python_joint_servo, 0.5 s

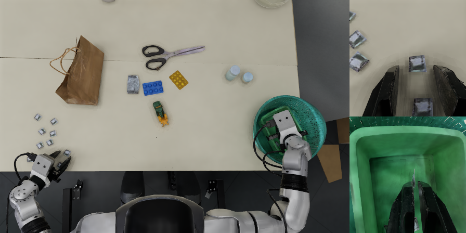R joints -9 -77 2 13 31 40 36, 268 -406 57, 53 -10 -84, 34 -88 32, 3. L joints 28 46 32 6 -23 5 -60, 164 327 13, 67 -36 -65, -47 -88 1, 36. Camera 163 4 855, 17 -6 -98, 0 -100 6
right.servo_j([-0.159, -1.347, 0.030, 0.228, 0.538, 0.702, 0.628])
right.gripper.move(0.003)
left.servo_j([0.491, 0.808, 0.551, 0.097, -0.406, 0.092, -1.052])
left.gripper.move(0.036)

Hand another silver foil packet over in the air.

right.servo_j([-0.166, -1.341, 0.043, 0.227, 0.532, 0.712, 0.618])
right.gripper.move(0.022)
left.servo_j([0.483, 0.795, 0.537, 0.102, -0.400, 0.087, -1.045])
left.gripper.move(0.011)
